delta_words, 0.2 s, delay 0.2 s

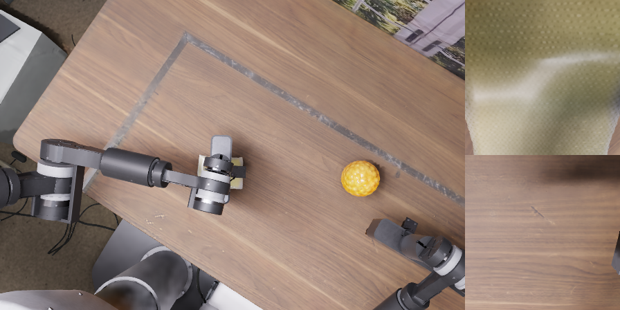R 341 1267 -90, -1 100 -1, 86 0 -51, 80. L -35 1345 66, -1 100 -1, -4 -1 -100, 80. Camera 1384, -1 100 8, 100 1 0

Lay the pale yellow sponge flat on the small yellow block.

R tipaway 0 close 1 L up 16 near 1 tipaway 0 close 1
